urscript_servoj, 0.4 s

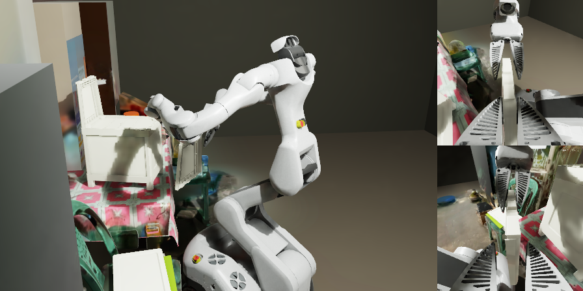R joints -34 -40 -43 -82 19 -8 77, 324 7 212, -16 82 -56, 98 18 -1, 61. L joints 49 63 25 -114 -27 36 -67, 305 103 247, 5 -71 -71, -99 -13 5, 29. Base. Camera -1027 1550 945, 58 -74 -34, -78 -62 0
servoj([-0.5988, -0.7052, -0.7519, -1.4376, 0.3278, -0.1333, 1.3486]) # right
rq_move(126) # right
servoj([0.8510, 1.1050, 0.4362, -1.9888, -0.4741, 0.6242, -1.1678]) # left
rq_move(193) # left
set_base([0.000, 0.000, 0.0000])

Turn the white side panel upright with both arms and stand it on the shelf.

servoj([-0.5402, -0.7797, -0.8225, -1.4326, 0.4267, -0.0994, 1.3642]) # right
rq_move(122) # right
servoj([0.8501, 1.1038, 0.4377, -1.9883, -0.4741, 0.6243, -1.1722]) # left
rq_move(255) # left
set_base([0.000, 0.000, -0.0002])
